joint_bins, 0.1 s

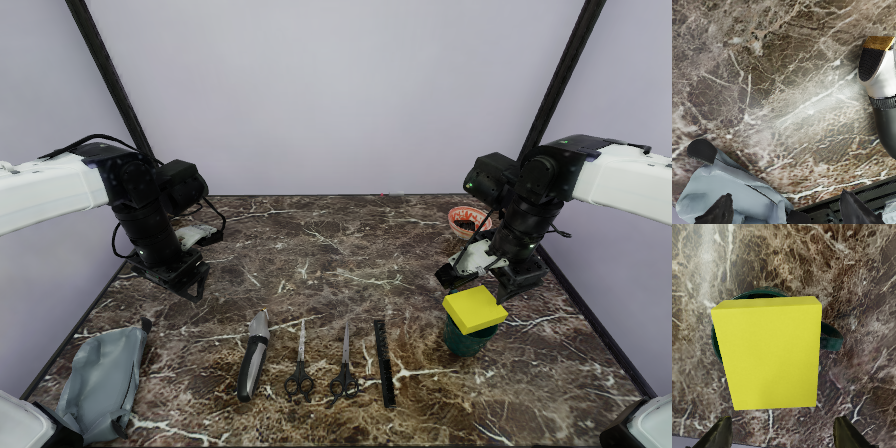R joints 32 89 80 -80 1 -77, 241 -269 158, 2 1 -100, 96 27 3, 59. L joints -26 89 79 -80 0 0, 240 280 151, -1 1 -100, -45 -89 0, 63. Camera -88 1 581, 76 0 -65, 0 -100 -1

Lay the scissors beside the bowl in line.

128 128 128 128 128 128 167 128 128 128 128 128 128 180
